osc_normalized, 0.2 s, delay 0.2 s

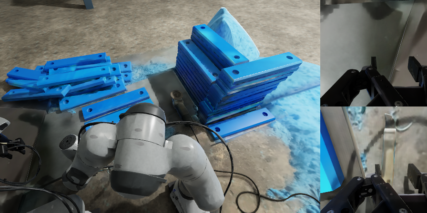R 255 185 22, 0 0 -100, -100 5 0, 45. L 360 483 208, 0 0 -100, -11 99 0, 51. Camera -129 -79 944, 59 -19 -78, -30 -95 0

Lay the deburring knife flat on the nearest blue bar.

[0.006, 0.002, -0.046, 0.002, 0.003, -0.001, 0.09, 0.000, 0.000, 0.000, 0.000, 0.000, 0.000, -0.18]
